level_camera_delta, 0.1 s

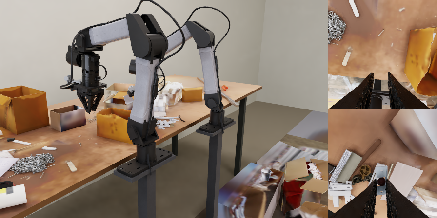R -82 388 1332, -12 99 7, -36 -11 93, 17. L -261 297 993, -7 100 3, 50 1 87, 26. Camera 454, 0 29 96, 100 0 0

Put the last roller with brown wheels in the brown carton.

R495461462498523502484 L500500500500500500499
